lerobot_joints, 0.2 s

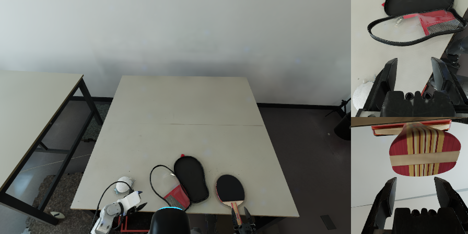R joints 31 -60 34 15 -101 70 -26, 179 -315 73, 99 10 0, -10 99 7, 58. L joints 28 66 36 -47 -44 37 -46, 207 151 144, 52 -63 -57, -84 -51 -20, 50. Camera -73 -16 1034, 67 1 -74, 1 -100 -1
{"right_j1.pos": 30.9, "right_j2.pos": -59.8, "right_j3.pos": 33.7, "right_j4.pos": 15.1, "right_j5.pos": -100.9, "right_j6.pos": 69.7, "right_j7.pos": -26.3, "right_grip.pos": 69, "left_j1.pos": 27.8, "left_j2.pos": 66.4, "left_j3.pos": 36.0, "left_j4.pos": -46.7, "left_j5.pos": -43.9, "left_j6.pos": 36.8, "left_j7.pos": -45.8, "left_grip.pos": 60}

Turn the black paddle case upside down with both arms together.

{"right_j1.pos": 37.4, "right_j2.pos": -75.5, "right_j3.pos": 35.9, "right_j4.pos": -3.6, "right_j5.pos": -88.9, "right_j6.pos": 67.3, "right_j7.pos": -23.2, "right_grip.pos": 69, "left_j1.pos": 29.9, "left_j2.pos": 65.0, "left_j3.pos": 33.2, "left_j4.pos": -45.9, "left_j5.pos": -26.2, "left_j6.pos": 17.3, "left_j7.pos": -52.2, "left_grip.pos": 59}
